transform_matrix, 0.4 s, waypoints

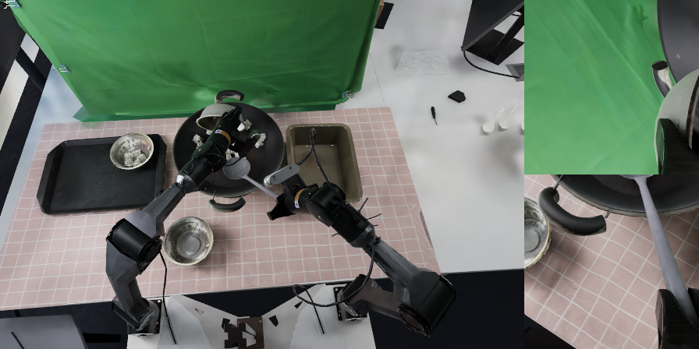R 227 -110 254, 39 32 -86, 52 -85 -8, 15. L 506 9 265, 88 -24 -40, -22 54 -81, 7. Camera -94 -42 1026, 46 -2 -89, -6 -100 -1
right matrix: 0.762 0.517 0.390 0.227 0.413 -0.852 0.323 -0.110 0.499 -0.085 -0.862 0.254; gripper: 0.015
left matrix: -0.411 -0.222 0.884 0.506 -0.807 0.539 -0.240 0.009 -0.423 -0.813 -0.400 0.265; gripper: 0.007

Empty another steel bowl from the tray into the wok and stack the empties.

right matrix: 0.763 0.514 0.392 0.228 0.407 -0.853 0.327 -0.076 0.502 -0.090 -0.860 0.253; gripper: 0.000
left matrix: -0.388 -0.331 0.860 0.479 -0.901 0.333 -0.278 0.044 -0.195 -0.883 -0.428 0.302; gripper: 0.000
